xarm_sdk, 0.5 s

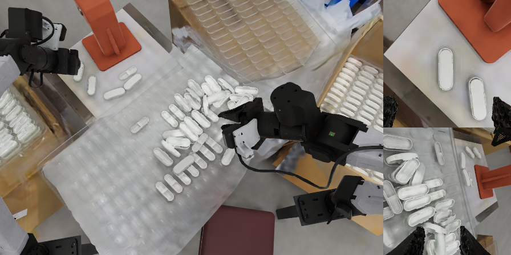R 230 -121 184, 41 73 -55, 70 13 70, 33. L 510 283 112, 45 -11 -89, -25 -97 -1, 83. Camera -1 0 830, 33 -6 -94, -17 -99 0
right.set_servo_cartesian([229.5, -120.8, 183.6, 127.9, -27.1, 130.9])
right.set_gripper_position(296)
left.set_servo_cartesian([509.7, 282.8, 111.5, -179.3, -27.6, -14.8])
left.set_gripper_position(747)

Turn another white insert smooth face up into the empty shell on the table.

right.set_gripper_position(302)
left.set_servo_cartesian([503.8, 280.5, 106.7, -179.2, -26.5, -15.3])
left.set_gripper_position(760)
